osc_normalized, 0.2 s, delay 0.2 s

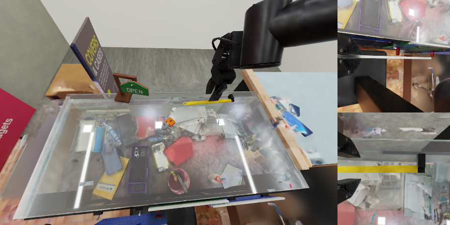R 493 -224 226, 0 -4 -100, -100 -4 0, 38. L 55 206 213, 0 -57 -82, -100 -1 0, 5. Camera 164 26 656, 50 -10 -86, -8 -99 7

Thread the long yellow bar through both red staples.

[0.002, -0.005, -0.049, 0.000, 0.000, 0.000, 0.35, 0.034, -0.002, -0.001, 0.000, 0.000, 0.000, 1.00]
